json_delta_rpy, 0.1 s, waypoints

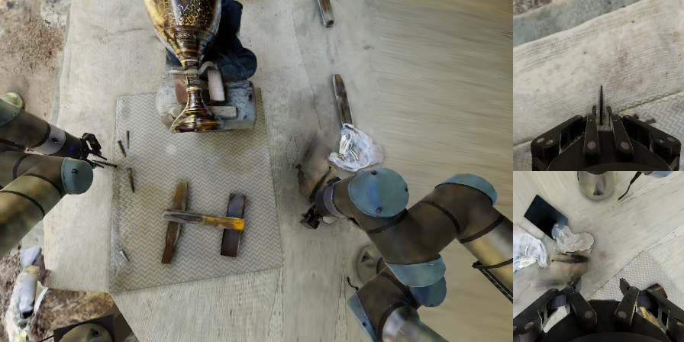R 261 -242 182, 0 0 -100, -64 77 0, 80. L 552 368 32, -9 -17 -98, 88 -47 0, 23. Camera 267 -7 820, 18 -15 -97, -22 -97 11

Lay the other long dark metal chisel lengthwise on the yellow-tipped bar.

{"right": {"position": {"x": 0.3, "y": -0.1, "z": 0.2}, "rotation": {"roll": 0.1, "pitch": 0.4, "yaw": 0.2}, "grip": 0.92}, "left": {"position": {"x": 0.6, "y": 0.0, "z": -8.0}, "rotation": {"roll": 0.0, "pitch": 0.0, "yaw": 0.1}}}
